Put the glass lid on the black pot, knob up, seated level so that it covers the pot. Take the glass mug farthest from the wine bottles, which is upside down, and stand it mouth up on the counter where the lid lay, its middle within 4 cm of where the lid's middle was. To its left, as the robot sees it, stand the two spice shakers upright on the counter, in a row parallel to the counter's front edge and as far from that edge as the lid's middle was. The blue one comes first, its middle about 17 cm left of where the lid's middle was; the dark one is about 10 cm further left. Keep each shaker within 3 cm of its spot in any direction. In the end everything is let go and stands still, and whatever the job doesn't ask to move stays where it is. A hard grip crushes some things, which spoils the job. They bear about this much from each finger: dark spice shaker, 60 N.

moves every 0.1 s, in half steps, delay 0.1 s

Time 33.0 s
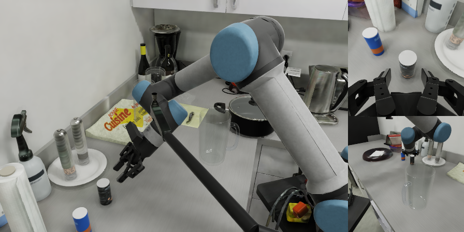C530 R450661428432568474465500594058

R446556486
R448552482
R454546483
R470530488
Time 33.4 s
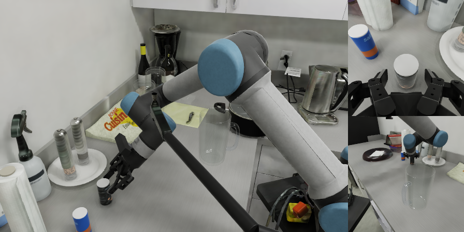C530 R441670426432568474465500594063

R481522494
R492508498
R496504500
hold
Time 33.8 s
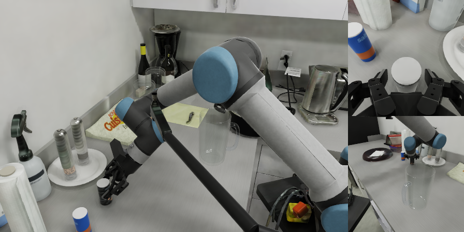C530 R437674424432568474465500594063

hold
hold
R501500498500500500460
R501500498500500500460
R500500500500500500460
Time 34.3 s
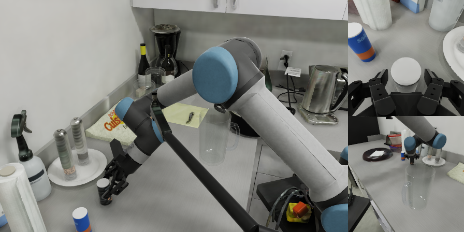C530 R437674424432568474465500594054

R500500500500500500460
R500500500500500500460
R502500501500500500460
R502500501500500500460
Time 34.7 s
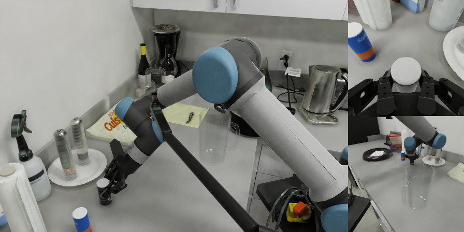C530 R437674424432568474465500594040

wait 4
R500496500
R500492500
R500480500
R499468502
R506448501
R511434501502504501490
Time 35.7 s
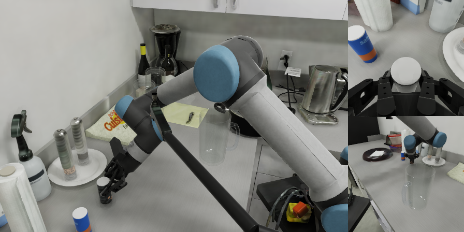C530 R438671424432568474465501593040

R539424499502510501490
R563424499502516501490
R602442494499524502490
R621462493499528502490
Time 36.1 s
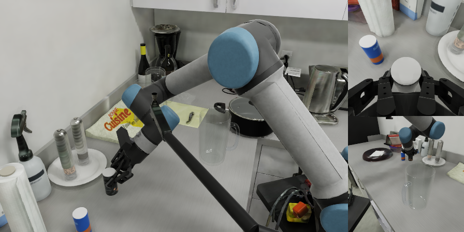C530 R446660423430569479471500596040

R640480492499532502490
R642486493502534501490
R645492492502534501490
R645492492502534501490
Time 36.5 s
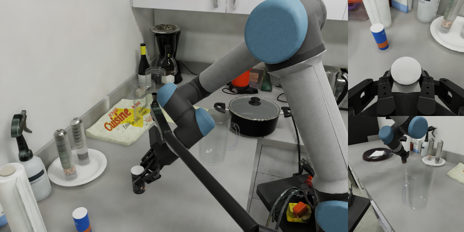C530 R471657421427568492490501600040

R646492493502534501490
R646492493502534501490
R635502494502532501490
R623510494500530500490
